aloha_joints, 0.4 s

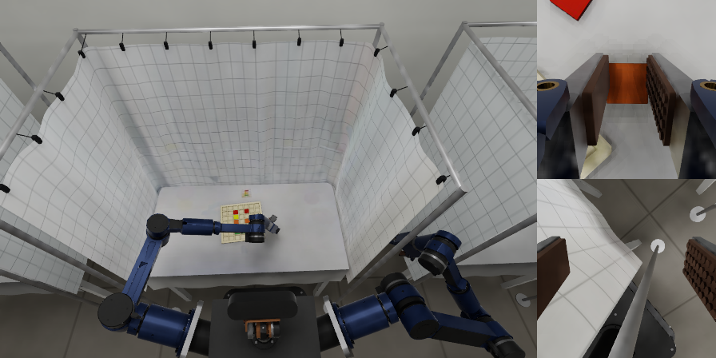R joints 63 -45 -148 -64 -126 -92, 234 -501 303, 28 1 -96, -64 -74 -20, 63. L joints -1 87 -75 -74 60 -56, 444 -53 44, 27 -23 -94, -62 -78 1, 22. Camera -118 -6 1337, 55 -2 -83, -4 -100 0
[-0.015, 1.522, -1.315, -1.300, 1.044, -0.975, 0.29, 1.096, -0.784, -2.585, -1.115, -2.199, -1.608, 0.83]

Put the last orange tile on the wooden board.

[0.024, 1.386, -1.420, -1.214, 1.158, -1.346, 0.14, 1.096, -0.784, -2.585, -1.115, -2.199, -1.608, 0.84]
